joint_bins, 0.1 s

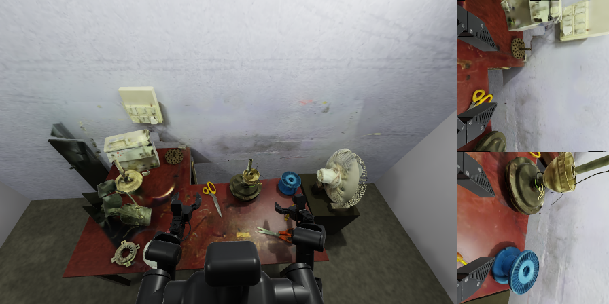R joints 5 -14 -22 -138 11 73 49, 478 -348 121, 78 21 -59, 26 -97 0, 108. L joints 7 7 1 -155 15 71 11, 485 199 216, 94 -3 -33, -3 -100 0, 97. Camera -41 23 1160, 66 -4 -75, -4 -100 3

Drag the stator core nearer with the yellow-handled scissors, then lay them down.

128 128 128 128 128 128 128 255 128 123 118 133 123 127 138 201
